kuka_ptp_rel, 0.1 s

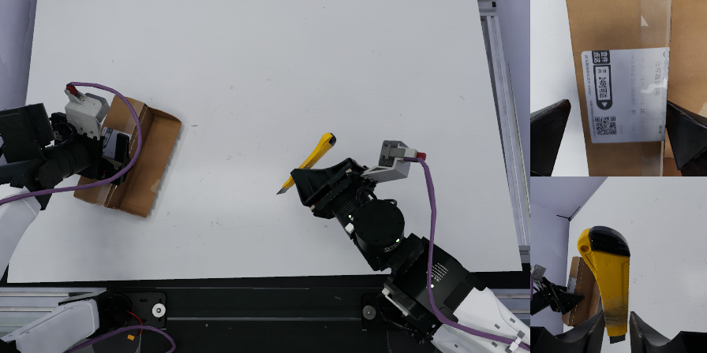R joints 46 59 39 -6 16 65, 257 -66 185, 82 41 -41, -6 -65 -75, 22. L joints 9 85 48 -24 17 26, 322 331 53, 54 -19 -82, -32 -95 0, 95. Camera 144 0 749, 19 0 -98, 0 -100 0

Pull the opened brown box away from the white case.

R: PTP_REL {A1 -0.06, A2 0.03, A3 0.09, A4 0.00, A5 -0.08, A6 -0.04}
R: GRIP(11.0)
L: PTP_REL {A1 -0.01, A2 -0.06, A3 0.01, A4 -0.07, A5 0.00, A6 -0.01}
L: GRIP(93.6)
